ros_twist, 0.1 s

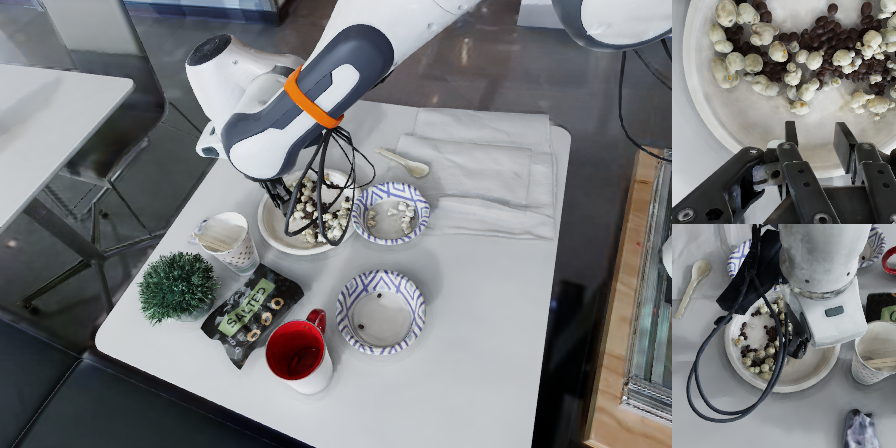R 701 161 60, -2 -1 -100, -89 45 2, 33. Camera 288 506 686, 38 -45 -81, -87 -46 -16

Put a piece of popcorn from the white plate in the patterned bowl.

twist: {linear: {x: -0.004, y: -0.007, z: -0.049}, angular: {x: 0.00, y: 0.00, z: 0.00}}
gripper: {position: 0.033}
